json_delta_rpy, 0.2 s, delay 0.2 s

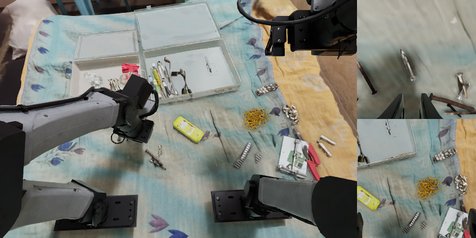R 271 -256 346, 47 -1 -88, -2 -100 0, 98. L 221 105 53, 17 -6 -98, -34 -94 -1, 17. Camera -41 3 629, 48 -4 -88, -5 -100 2

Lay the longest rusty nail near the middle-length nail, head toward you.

{"left": {"position": {"x": -8.3, "y": -2.6, "z": -0.1}, "rotation": {"roll": 1.9, "pitch": 1.6, "yaw": -20.4}}}
